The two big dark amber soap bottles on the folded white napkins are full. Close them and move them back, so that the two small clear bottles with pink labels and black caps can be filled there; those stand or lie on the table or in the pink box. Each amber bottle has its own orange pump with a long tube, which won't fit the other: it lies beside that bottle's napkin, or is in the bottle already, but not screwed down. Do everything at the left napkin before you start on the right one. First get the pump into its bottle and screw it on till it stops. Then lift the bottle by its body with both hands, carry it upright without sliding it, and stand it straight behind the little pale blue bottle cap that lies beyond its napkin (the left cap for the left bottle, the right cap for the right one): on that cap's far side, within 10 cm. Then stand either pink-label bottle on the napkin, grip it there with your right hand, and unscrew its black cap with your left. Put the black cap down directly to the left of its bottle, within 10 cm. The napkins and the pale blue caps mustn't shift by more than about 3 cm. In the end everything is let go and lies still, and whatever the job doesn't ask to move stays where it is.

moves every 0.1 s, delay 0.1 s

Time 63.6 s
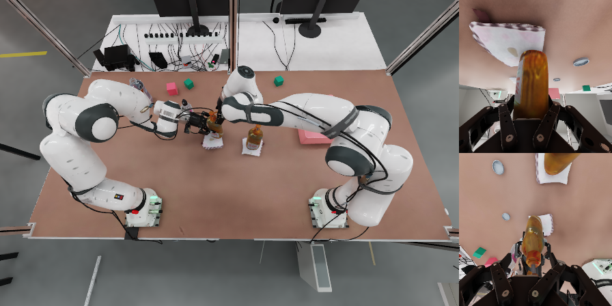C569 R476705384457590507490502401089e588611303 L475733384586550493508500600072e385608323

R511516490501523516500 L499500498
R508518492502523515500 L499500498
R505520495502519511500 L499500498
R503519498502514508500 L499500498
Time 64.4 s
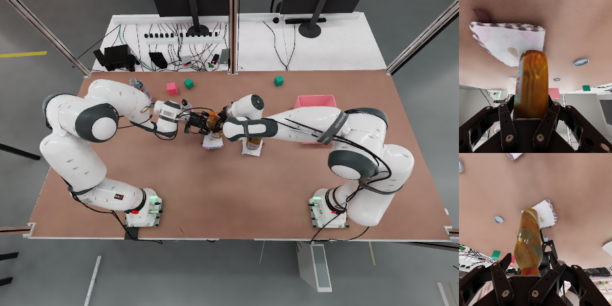C569 R473716382444580522463499407089e586612302 L475733384586550493508500600072e385608323

R499508506 L499500498
R500505504 L499500498
R500506504 L499500498
R500506504 L499500498
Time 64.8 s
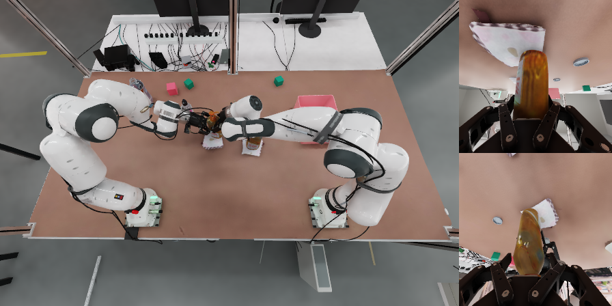C569 R472718383444580522462499408089e585614303 L475733384586550493508500600072e385608323

R501506504 L499500498
R501506504 L499500498
R502505503 L499500498
R503503503 L499500498
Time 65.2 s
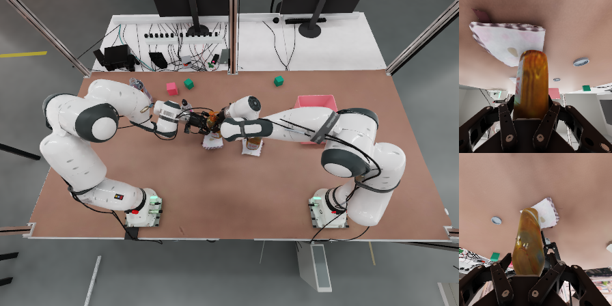C569 R471719384444580522462499408089e583615304 L475733384586550493508500600072e385608323

R504502502 L499500498
R505501502 L499500498
R505500501 L499500498
R505500501502501500460 L499500498
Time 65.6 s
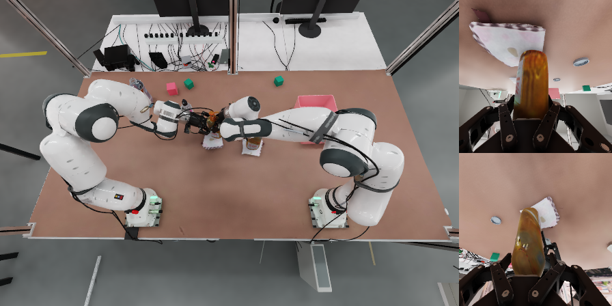C569 R471720384443579523462499408089e583616304 L475733384586550493508500600072e385608323

R505501500502501500460 L499500498
R506502499501501500460 L499500498
R505502498501501500460 L499500498
R505502498500500499460 L499500498
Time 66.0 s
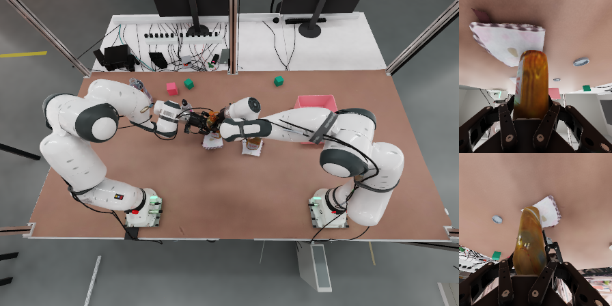C569 R471719385443578524461500408070e583616304 L475733384586550493508500600072e385608323

R505502498500500499460
R505502498500500499460
R505502498
R505502499
R505502499
R505502499
R505502499
R505502499
R505502499
R505502499
R505502499
R505502499
R505502499
R505502499
R505498499 L499497499
R505495499 L499494499
R505489499 L499487499
R505482499 L499480499
R507474500 L501473500
